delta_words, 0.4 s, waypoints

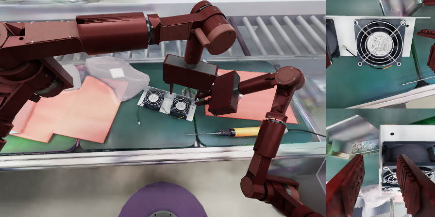R 160 524 326, -61 76 21, -32 0 -95, 29. L 84 466 319, 0 100 1, 95 0 -32, 92. Base. Head 0 62. Camera 584, 0 88 48, 100 0 0

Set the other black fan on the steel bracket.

R right 15 up 48 near 5 open 1 L right 0 B500500500 E500499
